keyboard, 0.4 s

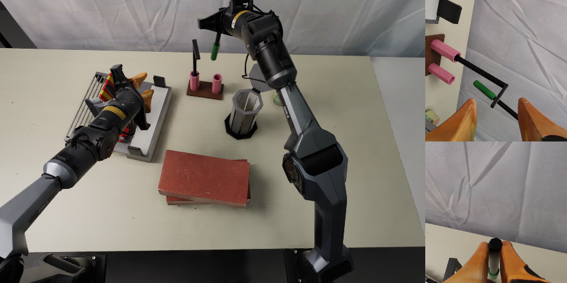R 56 515 576, -24 55 80, 97 6 25, 13. L -136 592 417, 30 37 88, -30 -84 46, 39. Camera 847, 5 91 41, 100 -5 0

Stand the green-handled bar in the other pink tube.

R> d1 f14 s3 k2 q1 l2 x13
